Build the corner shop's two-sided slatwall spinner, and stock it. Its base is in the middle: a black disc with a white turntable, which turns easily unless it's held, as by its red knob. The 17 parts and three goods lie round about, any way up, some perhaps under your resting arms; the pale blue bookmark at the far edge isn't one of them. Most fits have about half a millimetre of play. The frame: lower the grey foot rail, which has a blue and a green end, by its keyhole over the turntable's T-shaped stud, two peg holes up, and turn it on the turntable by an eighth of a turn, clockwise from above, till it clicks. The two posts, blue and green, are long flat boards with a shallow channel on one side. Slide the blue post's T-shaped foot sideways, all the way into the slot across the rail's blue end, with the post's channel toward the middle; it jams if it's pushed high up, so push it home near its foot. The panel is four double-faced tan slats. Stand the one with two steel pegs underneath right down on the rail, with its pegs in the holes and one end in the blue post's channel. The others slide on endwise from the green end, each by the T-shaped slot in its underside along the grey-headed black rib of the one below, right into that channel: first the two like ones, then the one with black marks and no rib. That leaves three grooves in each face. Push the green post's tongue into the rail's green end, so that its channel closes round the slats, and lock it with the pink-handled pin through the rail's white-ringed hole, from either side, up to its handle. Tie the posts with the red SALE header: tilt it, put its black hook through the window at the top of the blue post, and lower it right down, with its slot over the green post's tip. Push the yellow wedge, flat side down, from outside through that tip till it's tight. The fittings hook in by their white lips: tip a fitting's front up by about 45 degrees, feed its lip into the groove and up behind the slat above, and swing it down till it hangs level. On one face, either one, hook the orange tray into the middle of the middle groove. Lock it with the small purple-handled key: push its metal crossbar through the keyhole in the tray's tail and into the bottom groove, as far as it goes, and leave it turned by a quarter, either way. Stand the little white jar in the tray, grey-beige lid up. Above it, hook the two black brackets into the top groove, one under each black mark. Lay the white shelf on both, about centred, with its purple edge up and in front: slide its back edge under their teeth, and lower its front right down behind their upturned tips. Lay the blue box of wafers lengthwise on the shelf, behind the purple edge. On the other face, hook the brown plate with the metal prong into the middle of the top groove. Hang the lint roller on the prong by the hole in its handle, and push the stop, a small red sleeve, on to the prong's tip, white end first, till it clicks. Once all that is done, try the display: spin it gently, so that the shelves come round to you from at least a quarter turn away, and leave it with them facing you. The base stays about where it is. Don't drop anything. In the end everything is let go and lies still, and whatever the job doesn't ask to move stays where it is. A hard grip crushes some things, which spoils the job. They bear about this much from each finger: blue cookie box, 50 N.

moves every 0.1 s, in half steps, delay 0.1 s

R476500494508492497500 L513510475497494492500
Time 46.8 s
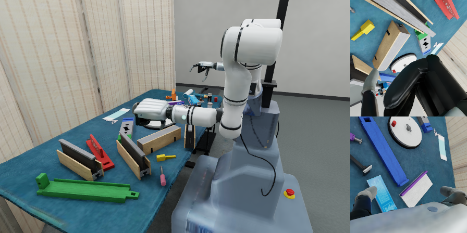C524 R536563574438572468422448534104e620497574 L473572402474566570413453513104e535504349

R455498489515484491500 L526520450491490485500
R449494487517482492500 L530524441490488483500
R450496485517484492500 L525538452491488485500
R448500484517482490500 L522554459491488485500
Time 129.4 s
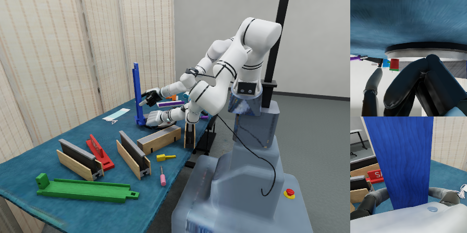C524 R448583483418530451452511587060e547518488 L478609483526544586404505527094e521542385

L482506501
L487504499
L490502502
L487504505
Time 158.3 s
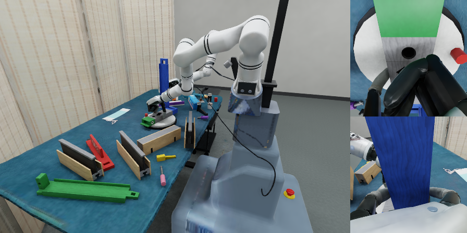C524 R480583537451530418416508553061e565503563 L473610505516597520421500561064e508512439

hold
hold
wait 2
R505498498
R509498493
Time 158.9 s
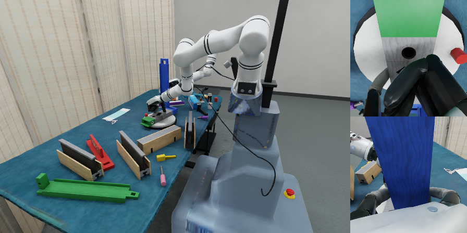C524 R481583536451531418416508553061e565503563 L473610505516597520421500561064e508512439

R512498492
R512498492
R506498496
R506498496
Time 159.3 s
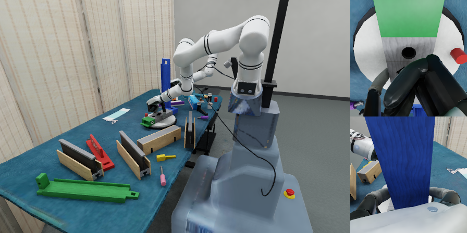C524 R483583535451531418416508553061e565503563 L473610505516597520421500561064e508512439

R509498493
R507498494
hold
hold
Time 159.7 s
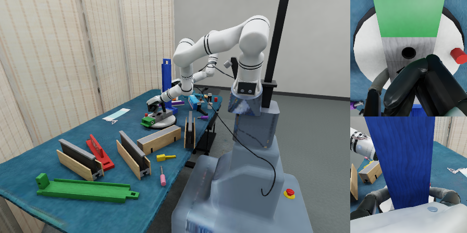C524 R485583534451531418416508554061e565504563 L473610505516597520421500561064e508512439

hold
hold
R500500500500500500515
R500502500500500500515
R500524500500500500512
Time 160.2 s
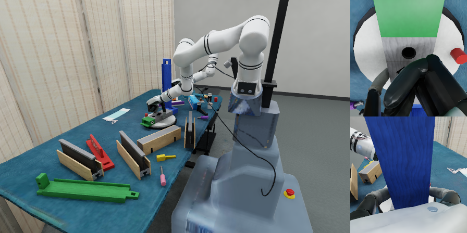C524 R484583534451531418416508554062e565504563 L473610505516597520421500561064e508512439

R503548499500500500505
R506564496
R505562498
R505558498
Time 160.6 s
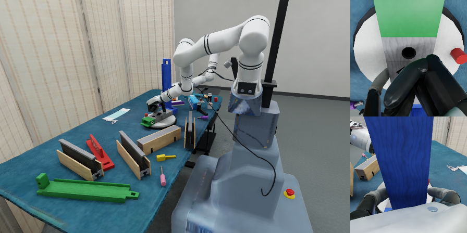C524 R484590534450530419416507554064e565512562 L473610505516597520421500561064e508512439

R507552499
R506544496
R505528498
R505524498
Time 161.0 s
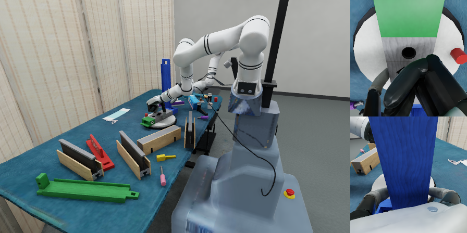C524 R484598534450530419416507554064e566519560 L473610505516597520421500561064e508512439

R504526500
R506528496
R506524496
R505524498
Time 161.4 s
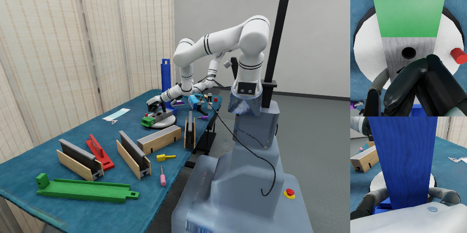C524 R484601534450530419416507554064e566522559 L473610505516597520421500561064e508512439

R505526498
R505524498
R506516496
R507512499
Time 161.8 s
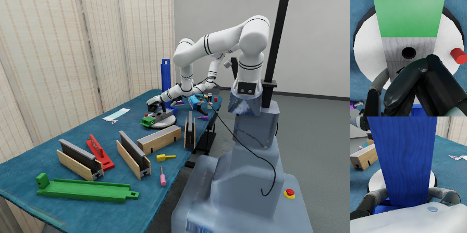C524 R484604534450530419416507554064e566524557 L473610505516597520421500561064e508512439

R505510498
R505510498
R505510498
R505508498
R504506500
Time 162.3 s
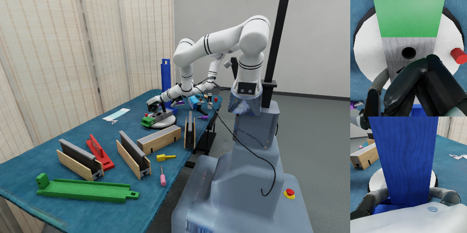C524 R484604534450530419416507554064e566524557 L473610505516597520421500561064e508512439

R503504499
R503504499
hold
R509502493
R519500486
R523500482
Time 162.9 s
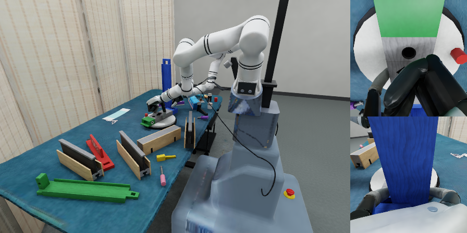C524 R486605533451531419416507554064e567525558 L473610505516597520421500561064e508512439

R520498485
R512498492
R509498493
R511498494
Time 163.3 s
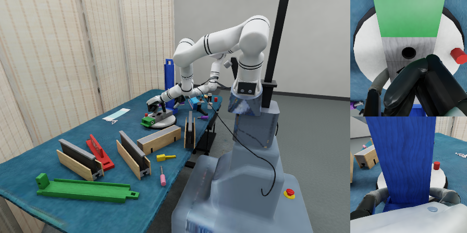C524 R489605530451530418416508554064e568525558 L473610505516597520421500561064e508512439

R512498492
R508498497
R506498496
R509498495
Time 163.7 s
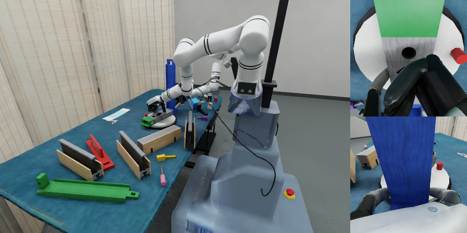C524 R491605528451530419416508554064e568525558 L473610505516597520421500561064e508512439

R507500494
R504500495
R503500497
R503500497
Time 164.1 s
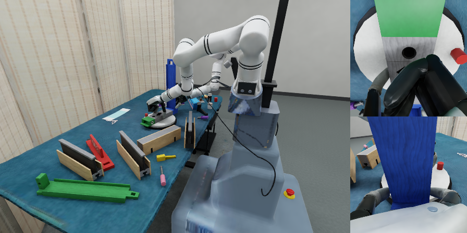C524 R492605528450530419416508554066e568525559 L473610505516597520421500561064e508512439

R503500497
R503500497
R503500497
R503500497
R502500496
R502500496
R503500497
R503500497
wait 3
R503496512 L498500499500500500530
R506492527 L500500500500500500530
R517486542 L500500500500500500519
R522480551 L500500500500500500506
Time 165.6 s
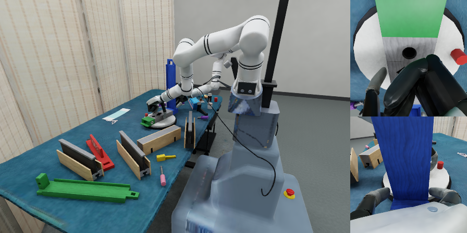C524 R494604531451530418416508553066e570523560 L473611505516597520421500561080e508512439

R524464550504506495500
R523448547509510489500
R511454531505510493500
R510444533506512492500 L496472494
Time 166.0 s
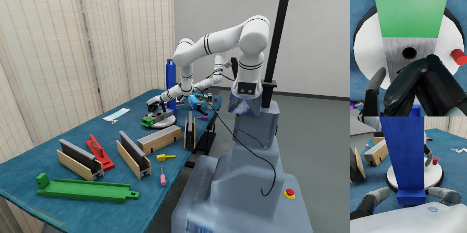C524 R499597540450536421419511557066e572512566 L473611505516597520421500561082e508511439

R521430537510516482500 L491444490
R507444529507512490500 L488436488501506503500
R497478507 L497448488500514504500
R496498500 L509468480498526504500
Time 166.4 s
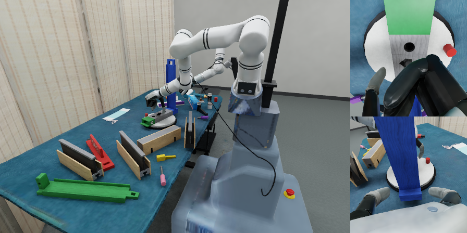C524 R503588545447543427424515564066e572499568 L471601503516597520423500564082e505504435

R495496502 L515482476498534506500
R495496502 L517488470498536506500
R495496502 L521488472498538506500
R495496502 L519486471498538506500
